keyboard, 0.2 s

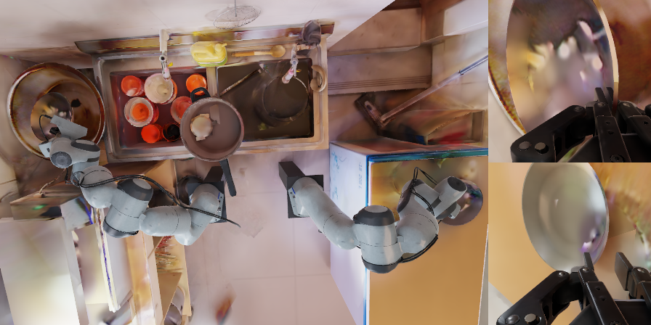R 836 1315 -511, 7 74 -67, -4 67 74, 29. L -859 1383 -99, -43 86 28, 72 51 -47, 6. Camera 1525, 0 98 -18, 100 0 0

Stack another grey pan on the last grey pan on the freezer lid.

R> r1 w1 x1 L> f1 x6
